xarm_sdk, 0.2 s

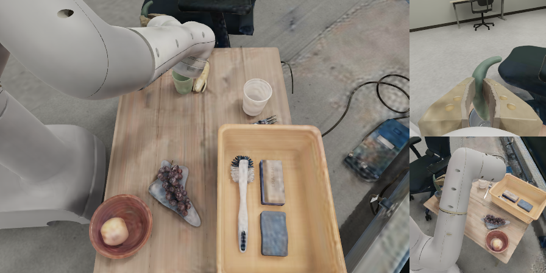R 420 279 224, -48 82 -30, 88 46 -12, 21. Camera 549 -411 784, 3 45 -89, 100 -6 1
arm.set_servo_cartesian([419.7, 279.5, 223.6, -159.1, -71.0, 98.0])
arm.set_gripper_position(119)

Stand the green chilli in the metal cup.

arm.set_servo_cartesian([418.1, 285.2, 222.6, -153.6, -71.1, 91.3])
arm.set_gripper_position(0)
